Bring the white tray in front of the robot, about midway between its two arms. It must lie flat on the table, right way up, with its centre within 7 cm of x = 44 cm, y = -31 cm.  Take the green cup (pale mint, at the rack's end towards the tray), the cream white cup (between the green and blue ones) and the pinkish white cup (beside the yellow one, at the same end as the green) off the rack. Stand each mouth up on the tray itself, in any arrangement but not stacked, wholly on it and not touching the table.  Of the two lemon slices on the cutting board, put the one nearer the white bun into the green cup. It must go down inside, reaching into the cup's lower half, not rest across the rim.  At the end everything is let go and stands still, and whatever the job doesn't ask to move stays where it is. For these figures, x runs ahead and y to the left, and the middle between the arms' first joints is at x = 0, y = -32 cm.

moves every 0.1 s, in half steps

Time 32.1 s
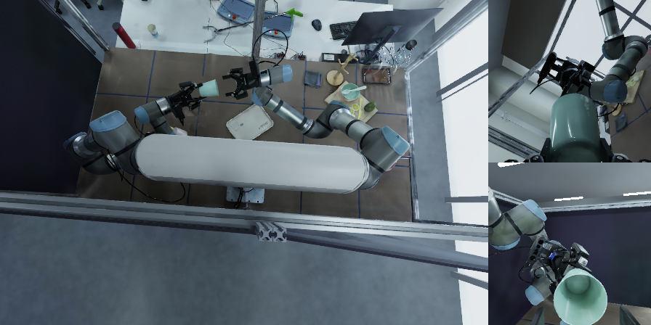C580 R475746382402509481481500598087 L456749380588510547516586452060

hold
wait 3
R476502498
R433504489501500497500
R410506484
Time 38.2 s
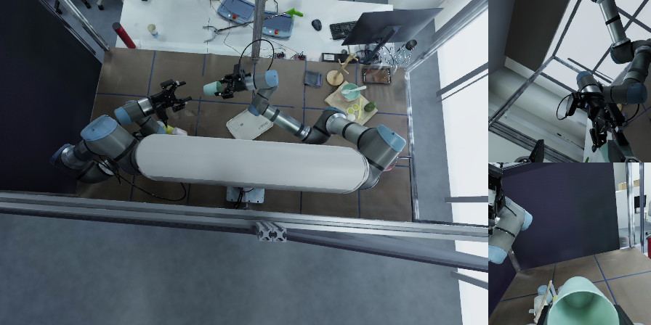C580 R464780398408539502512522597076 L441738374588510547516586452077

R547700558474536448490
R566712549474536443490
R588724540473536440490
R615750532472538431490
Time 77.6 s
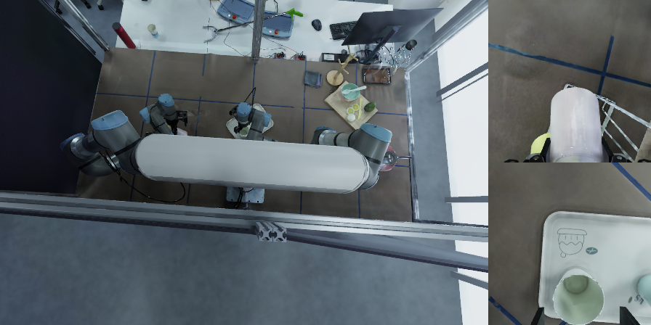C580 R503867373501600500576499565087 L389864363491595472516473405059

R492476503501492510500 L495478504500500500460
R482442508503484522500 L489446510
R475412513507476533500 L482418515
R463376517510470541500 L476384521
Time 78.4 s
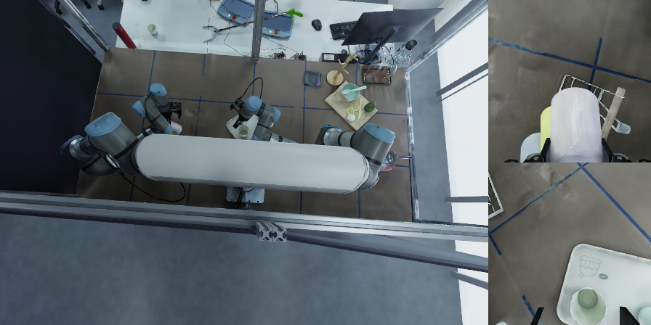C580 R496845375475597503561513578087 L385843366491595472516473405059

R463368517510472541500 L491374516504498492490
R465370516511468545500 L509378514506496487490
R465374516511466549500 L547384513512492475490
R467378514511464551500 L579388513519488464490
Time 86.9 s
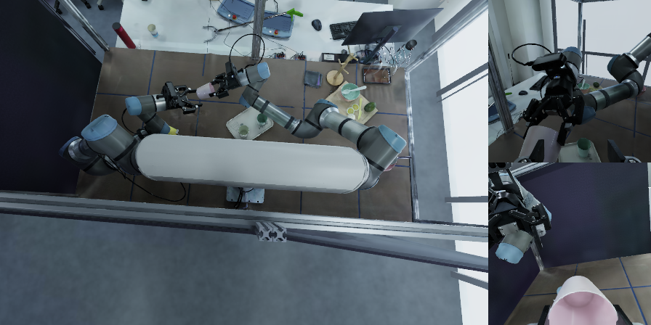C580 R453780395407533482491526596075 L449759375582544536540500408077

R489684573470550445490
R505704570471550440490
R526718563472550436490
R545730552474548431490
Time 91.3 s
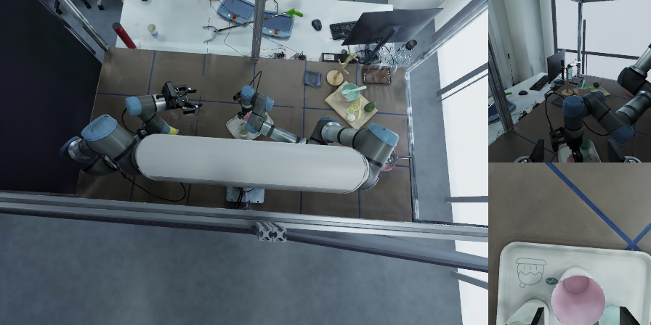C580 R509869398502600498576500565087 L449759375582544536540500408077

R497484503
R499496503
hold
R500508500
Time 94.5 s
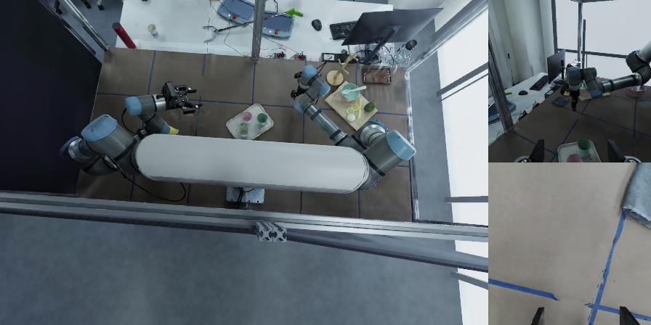C580 R608875435508600497598493520087 L449759375582544536540500408077

R816476508503548503500
R750480501503538503500
R702482498503532501500
R788470471504546505500
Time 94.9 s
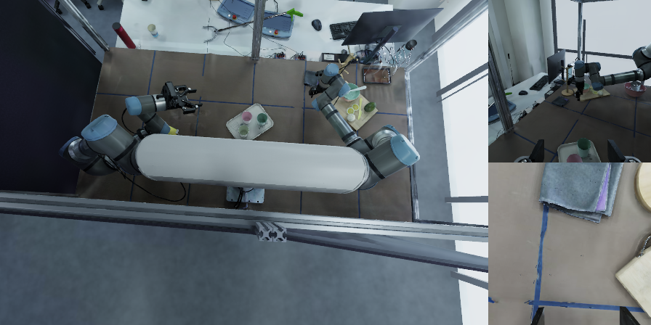C580 R638872436507600497600493504087 L449759375582544536540500408077

R727476473503538503500
R813464439504552507500
R744472446504542505500
R778466415505550509500
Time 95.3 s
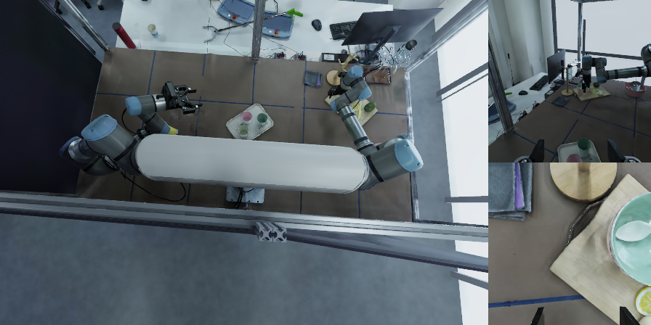C580 R670869431504600497599495486087 L449759375582544536540500408077

R705474432504538507500
R706474417505538509500
R667480426504532507500
R620484444504524505500
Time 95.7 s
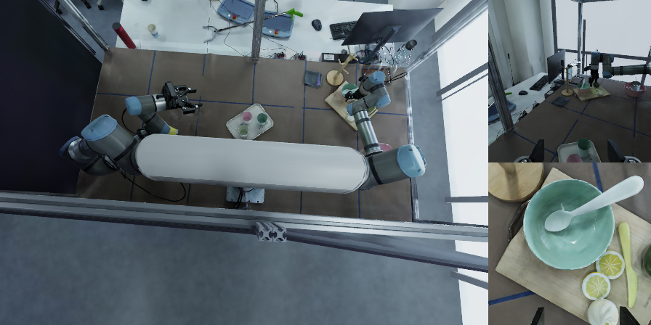C580 R695866421501600499595499470087 L449759375582544536540500408077

R576490463503516503500
R542494479503508501500
R520496491
R509496497
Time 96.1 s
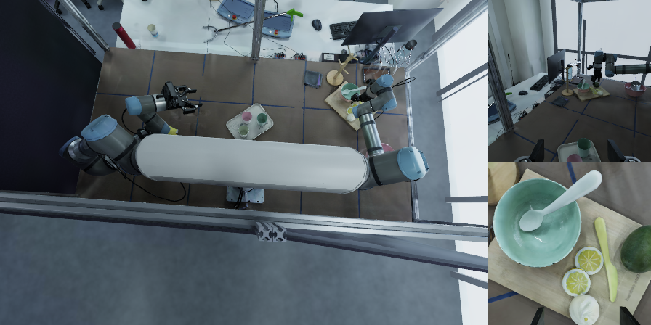C580 R702866418500600500594500465087 L449759375582544536540500408077

R503496501
R501496502
hold
hold
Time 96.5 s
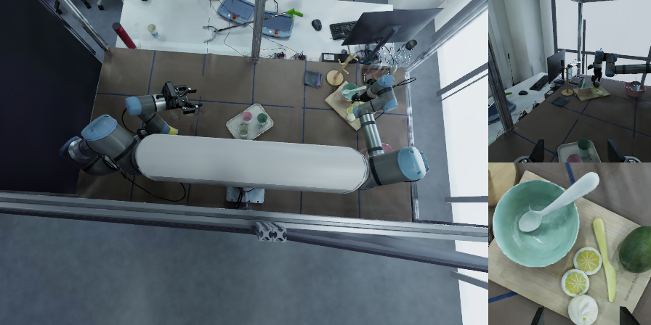C580 R702865418500600500594500465087 L449759375582544536540500408077

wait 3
R499530504500502500500
R498592507500508500500
R495654504498514501500
R496668499498514501500
R494636496498512501500
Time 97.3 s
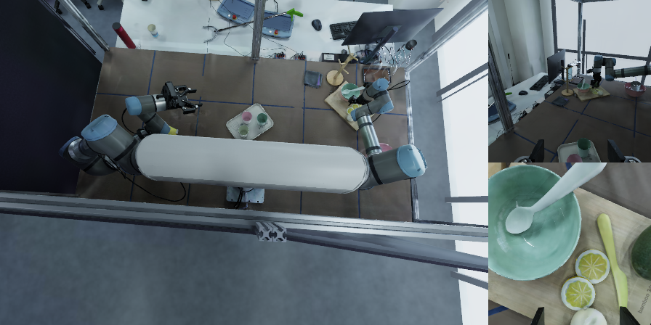C580 R702879419500600500592500461087 L449759375582544536540500408077

R496590495500508500500
R498550494
R499526496
R499514498
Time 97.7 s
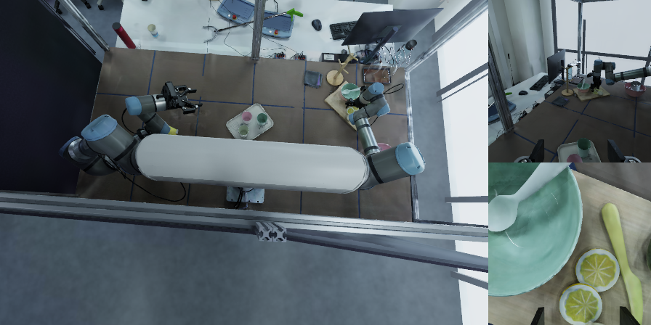C580 R702887418500600500591500459087 L449759375582544536540500408077

R499508498
R500504500
hold
hold
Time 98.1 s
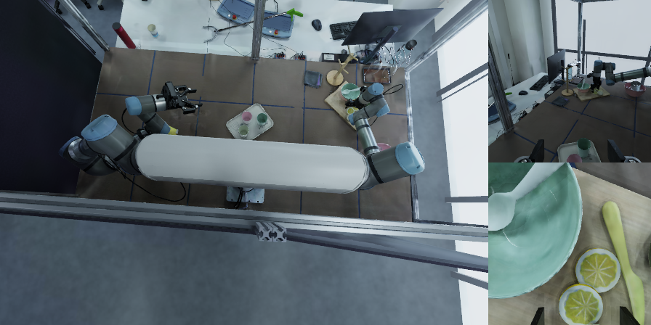C580 R702888418500600500591500459087 L449759375582544536540500408077

hold
hold
R502502499500500500481 L500500500500500500460
R502506499500500500481 L500500500500500500460
R502508499500500500481 L500500500500500500460
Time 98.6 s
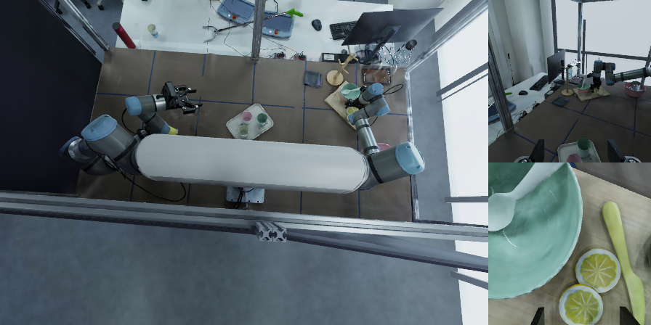C580 R702888418500600500591500459083 L449759375582544536540500408072

R500510500
R500512500500500500490 L500500500500500500460
R500510500 L500500500500500500472
R500510500 L500500500500500500486
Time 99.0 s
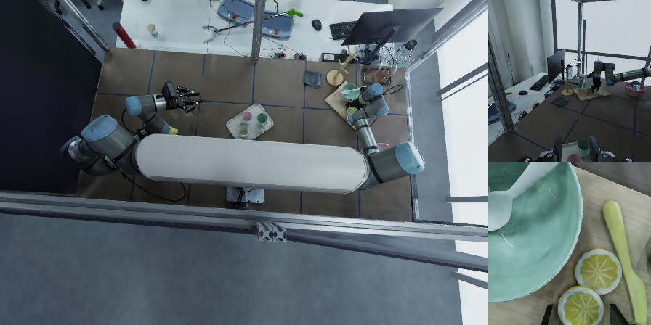C580 R702889418500600500591500459068 L449759375582544536540500408034

R500510500 L500500500500500500487
R500510500 L500500500500500500493
R500508500
R500508500
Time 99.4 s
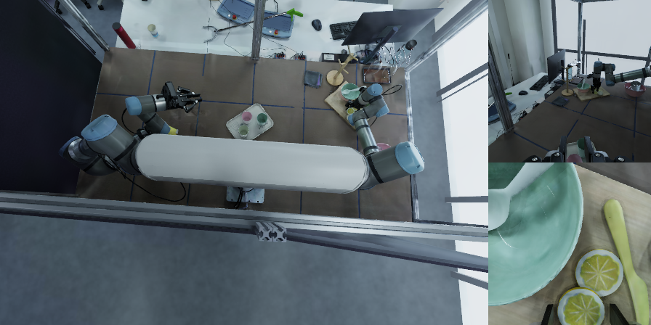C580 R702890418500600500591500459069 L449759375582544536540500408024

R500508500
R500508500
R500508500
R500508500
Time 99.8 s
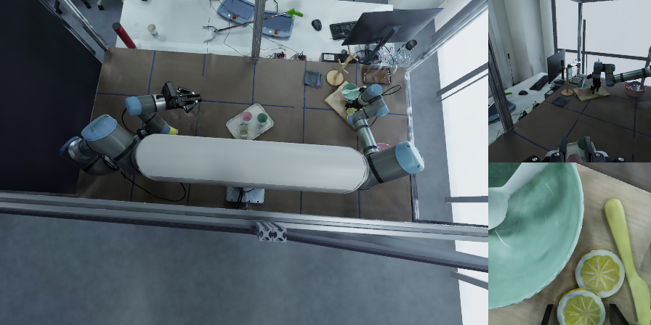C580 R702891418500600500591500459069 L449759375582544536540500408024

R500510500
R500508500
R500506500
hold
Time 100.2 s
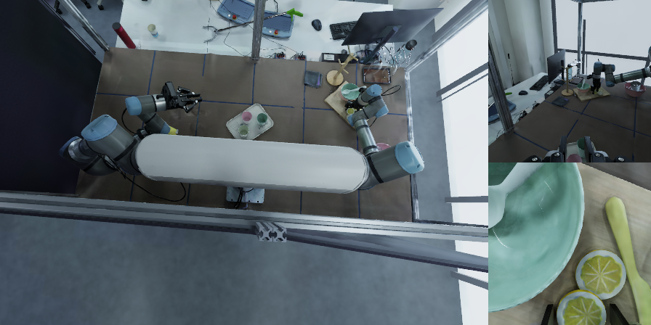C580 R702892418500600500591500459069 L449759375582544536540500408024

hold
hold
hold
R500498500500500500460
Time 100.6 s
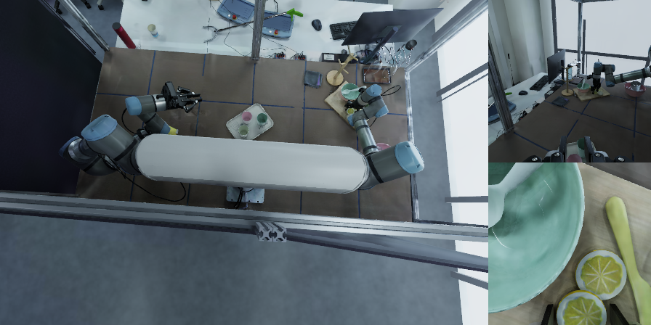C580 R702892418500600500591500459069 L449759375582544536540500408024

R500498500500500500460
R500498500500500500460
hold
R500500500
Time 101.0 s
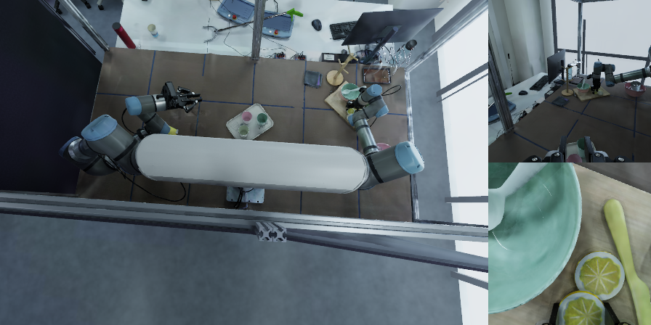C580 R702892418500600500591500459055 L449759375582544536540500408024

R500500500500500500506
R501500502500500500506
R501500502500500500506
R501462502500500500460
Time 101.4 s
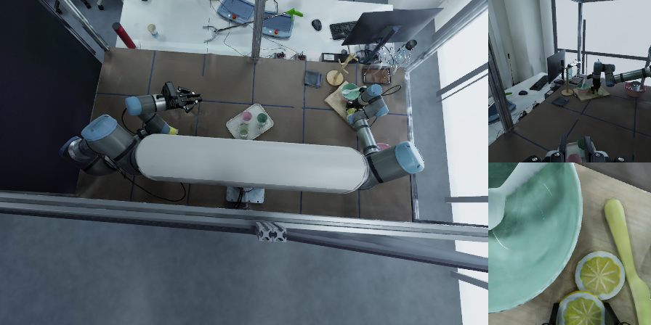C580 R702892418500600500591500459058 L449759375582544536540500408024

R500426500500500500460
R500388500500500500460
R501366497500500500460
R501390497500500500460
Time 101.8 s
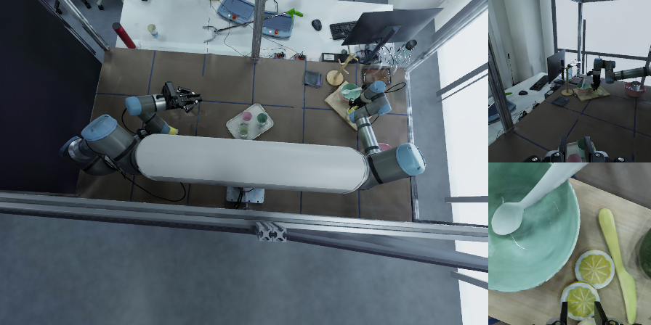C580 R702881419500600500591500459027 L449759375582544536540500408024

R500500500500500500465
R500500500500500500480
R500518500500500500479
R500508500500500500484
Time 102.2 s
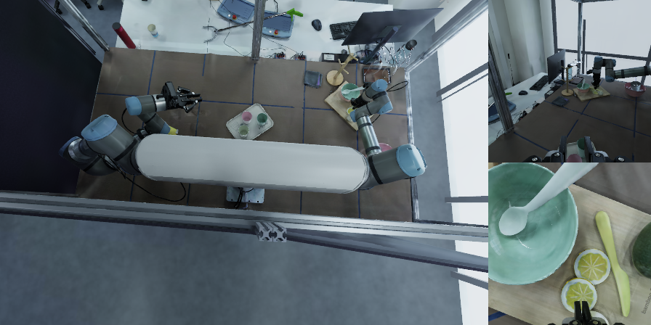C580 R702879419500600500591500459003 L449759375582544536540500408024

R500502500500500500495
hold
hold
R499506498500500500540
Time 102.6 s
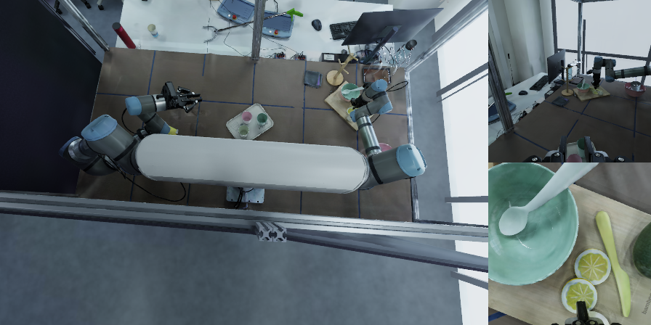C580 R702879419500600500591500459000 L449759375582544536540500408024

R500514494500500500540
R500520494500500500540
R501526496500500500540
R502530495498500501540
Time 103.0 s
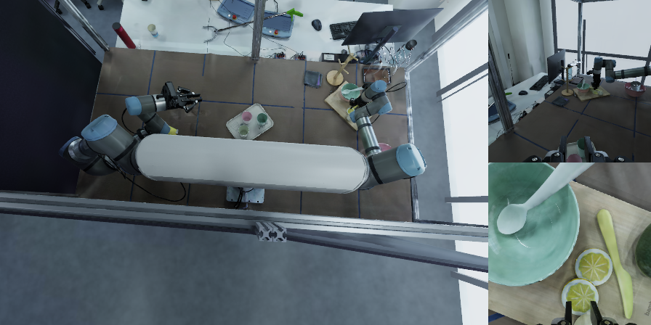C580 R702880418500600500591500459026 L449759375582544536540500408024

R501532497498500501540
R499528498500500500529
R498526501500500500529
R500524500500500500524
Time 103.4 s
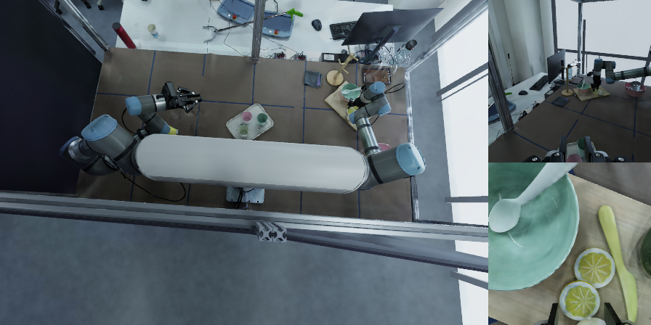C580 R702884418500600500591500459062 L449759375582544536540500408024

R500522500500500500511
R500520500
R500514500
R500514500
